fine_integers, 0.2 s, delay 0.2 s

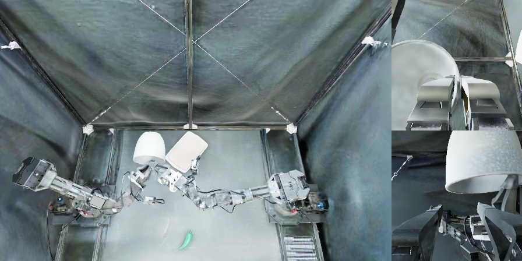R 64 132 398, 65 76 -3, -1 -2 -100, 46. L 118 157 298, 79 -62 1, 1 0 -100, 5. Camera -227 -5 1251, 46 -2 -89, -1 -100 2
6428,13231,39772,-15278,5564,-5498,4635,11791,15719,29839,-8069,16755,-16770,472

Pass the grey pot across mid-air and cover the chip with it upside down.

8402,14458,41346,-14990,5574,-5584,4538,11793,15726,29851,-8063,16778,-16753,0
